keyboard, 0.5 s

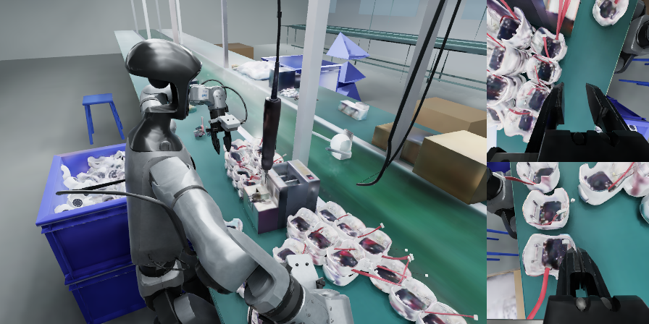R 92 538 357, -21 78 59, 97 12 19, 3. L -66 423 821, 14 94 -32, -81 -7 -58, 31. Camera 583, 0 50 87, 100 0 0

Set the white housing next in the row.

R> a1 f7 z28 L> d7 f3 w26 i4 q7 j5
